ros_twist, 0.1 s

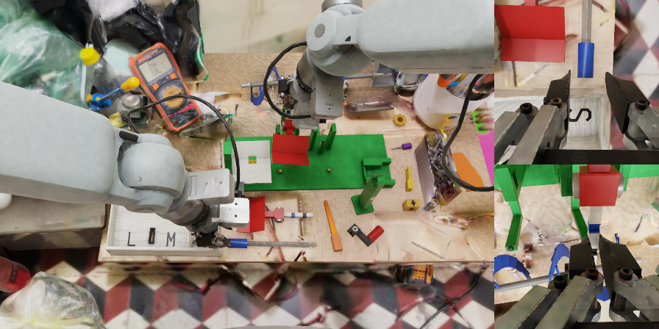R 600 -31 100, 26 18 -95, -3 98 18, 8. L 338 88 59, 1 -30 -95, -100 1 -1, 29. Camera 103 46 844, 44 1 -90, 1 -100 -1

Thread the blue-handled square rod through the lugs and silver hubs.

right_twist: {linear: {x: -0.006, y: 0.008, z: -0.011}, angular: {x: -0.32, y: 0.00, z: 0.00}}
right_gripper: {position: 0.000}
left_twist: {linear: {x: 0.000, y: 0.000, z: 0.000}, angular: {x: 0.00, y: 0.00, z: 0.00}}
left_gripper: {position: 0.030}
